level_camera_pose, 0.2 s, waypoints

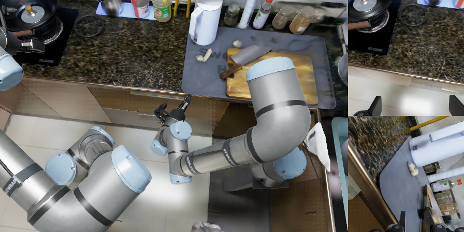R 72 972 484, 41 29 87, 39 -91 12, 28. L -488 636 494, -4 88 47, 100 1 6, 88. Camera 1050, 1 93 37, 100 -1 0
R518743371541529587539409512028 L378659374496588547600501506088

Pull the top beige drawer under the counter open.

R499764371537512592516402506029
